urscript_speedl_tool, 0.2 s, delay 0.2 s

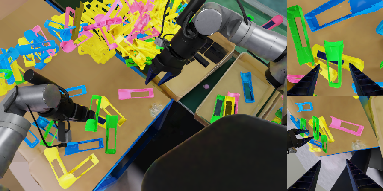R 36 640 287, -55 79 -29, 77 61 20, 61. L -231 760 181, 24 97 -2, -96 24 13, 68. Camera 878, 0 94 35, 100 0 0

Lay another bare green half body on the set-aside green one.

speedl(in_tool([0.000, 0.000, 0.000, 0.00, 0.00, 0.00]), a=5) # right
rq_move(102) # right
speedl(in_tool([-0.002, -0.002, 0.048, 0.00, 0.00, 0.00]), a=5) # left
rq_move(84) # left
